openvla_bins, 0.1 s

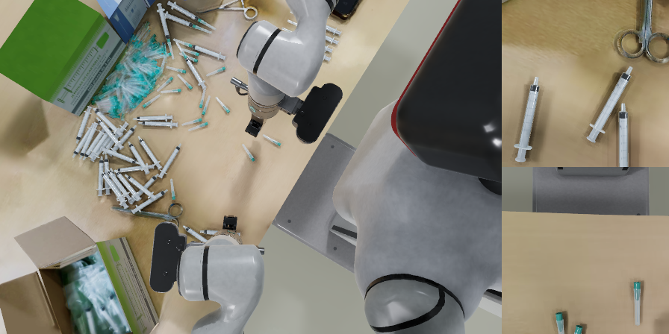R 20 -95 708, -2 10 99, -51 86 -9, 13. L -42 141 689, -1 8 100, 8 -99 8, 18. Camera 754, 1 -9 -100

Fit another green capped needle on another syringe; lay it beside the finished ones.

128 130 128 127 128 128 50 128 128 128 128 128 128 69
